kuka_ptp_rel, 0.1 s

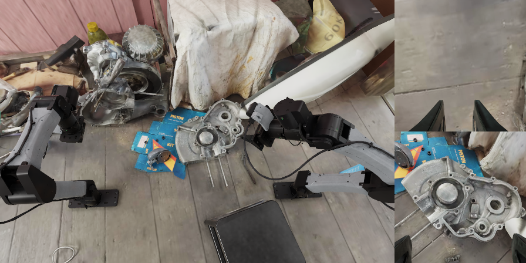R joints 60 64 78 -58 6 -6, 165 -183 301, 45 57 -69, 86 -50 14, 85. L joints 1 78 69 -81 -10 -90, 216 467 155, 0 18 -98, 100 1 1, 26. Camera -156 15 936, 44 -3 -90, -4 -100 1

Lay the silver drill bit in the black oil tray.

R: GRIP(85.0)
L: PTP_REL {A1 8.05, A2 2.65, A3 2.44, A4 1.03, A5 0.65, A6 4.87}
L: GRIP(27.3)
